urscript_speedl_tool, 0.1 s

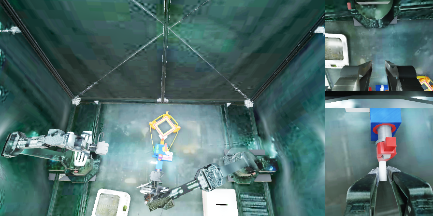R -10 1200 129, 12 80 58, 99 -5 -14, 9. L -317 948 231, 12 99 1, 8 -2 100, 21. Camera 1231, 2 90 44, 100 -2 0

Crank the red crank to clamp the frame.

speedl(in_tool([-0.011, 0.001, 0.009, 0.00, 0.00, 0.00]), a=5) # right
rq_move(255) # right
speedl(in_tool([0.000, 0.000, 0.000, 0.00, 0.00, 0.00]), a=5) # left
rq_move(150) # left
